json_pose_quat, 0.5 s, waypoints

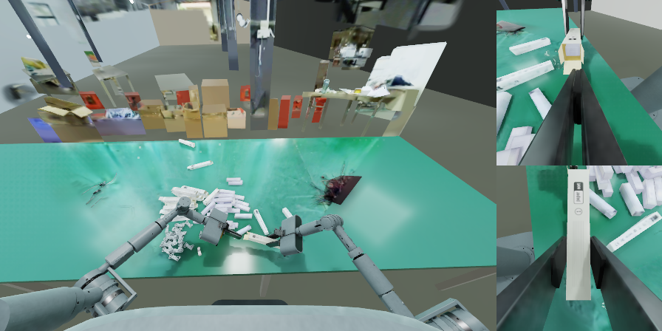R 420 -101 93, 13 60 -79, 98 -22 0, 29. L 446 54 89, -19 -86 -47, -98 22 1, 0. Base. Camera 71 1 880, 76 0 -65, 0 -100 -1
{"right": {"position": [0.420, -0.101, 0.093], "rotation": [0.204, -0.737, -0.592, -0.254], "gripper": 0.029}, "left": {"position": [0.446, 0.054, 0.089], "rotation": [0.404, 0.537, -0.666, 0.322], "gripper": 0.000}, "base": [0.000, 0.000, 0.000]}

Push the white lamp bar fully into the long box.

{"right": {"position": [0.414, -0.107, 0.085], "rotation": [0.269, -0.710, -0.567, -0.320], "gripper": 0.027}, "left": {"rotation": [0.404, 0.537, -0.667, 0.321]}, "base": [0.000, 0.000, -0.001]}
